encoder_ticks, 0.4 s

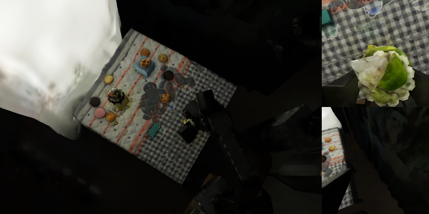R joints 1 70 75 -44 0 0, 355 -244 285, 77 1 -63, 2 -100 0, 86. L joints -23 93 67 -52 -6 -25, 311 136 87, 25 1 -97, 5 -100 0, 51. Camera 266 352 1026, 18 -15 -97, -63 -78 0
2057,2846,2901,1546,2045,2045,86,1784,3100,2810,1461,1976,1762,51

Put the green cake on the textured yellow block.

2057,2846,2901,1546,2045,2045,86,1782,3071,2851,1391,1980,1760,86
